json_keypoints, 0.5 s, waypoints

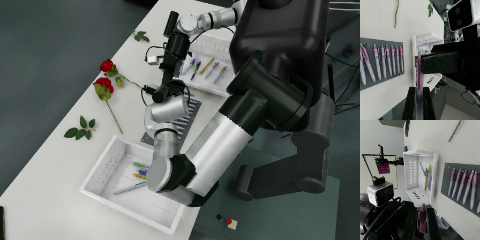R 324 -5 235, 2 85 -53, -2 -53 -85, 14. L 272 9 232, 17 -80 -58, -2 -59 81, 10. Camera 38 609 1007, 19 -52 -84, -94 -35 0
{"right": {"points": [322.2, -106.8, 298.4, 324.7, 4.2, 249.7, 324.0, -13.8, 220.6]}, "left": {"points": [251.7, 104.9, 301.8, 271.9, 0.5, 244.3, 272.5, 18.0, 220.4]}}

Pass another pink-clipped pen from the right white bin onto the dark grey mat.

{"right": {"points": [322.5, -110.0, 301.6, 325.1, 5.0, 259.4, 324.1, -20.9, 217.5]}, "left": {"points": [251.2, 104.9, 301.5, 271.5, 3.3, 240.0, 271.8, 15.1, 223.9]}}
